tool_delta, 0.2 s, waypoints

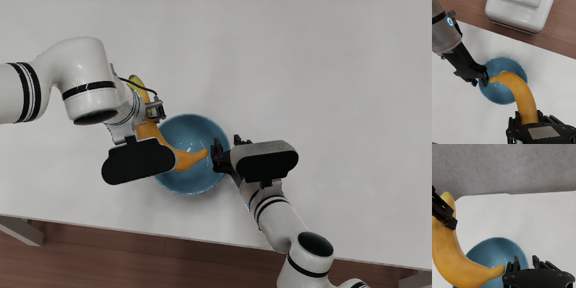R 22 1020 331, -30 63 72, 95 21 22, 31. L -118 918 338, 6 97 24, -96 12 -23, 36. Camera 1091, 0 95 31, 100 0 0

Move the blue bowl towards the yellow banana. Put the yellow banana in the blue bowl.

R499499488500500501502 L509499527501500499464
